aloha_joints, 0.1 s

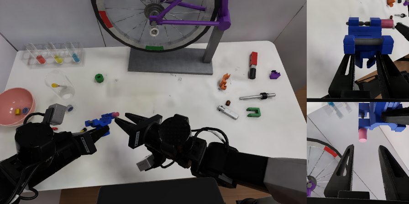R joints 60 99 -56 -28 -7 -140, 258 60 233, 58 76 -30, -49 61 62, 32. L joints -40 73 -45 3 -3 -45, 242 126 204, 59 -60 -55, -17 -75 64, 30. Camera 87 -3 696, 42 -3 -91, -7 -100 0
[-0.691, 1.278, -0.778, 0.053, -0.061, -0.777, 0.30, 1.051, 1.735, -0.983, -0.490, -0.125, -2.440, 0.33]

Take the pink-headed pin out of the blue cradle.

[-0.691, 1.278, -0.778, 0.053, -0.061, -0.777, 0.00, 1.046, 1.775, -1.013, -0.486, -0.121, -2.443, 0.32]
